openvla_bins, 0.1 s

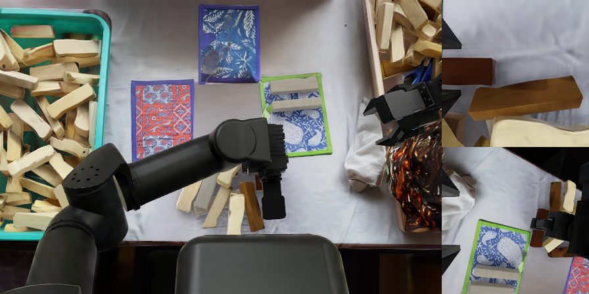R 310 -42 1002, -41 32 86, -34 -92 18, 55. L 94 46 1157, 1 19 98, -100 8 -1, 48. Camera 1171, 0 -19 -98

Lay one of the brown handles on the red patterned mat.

128 128 128 128 128 128 133 128 128 128 128 128 128 12
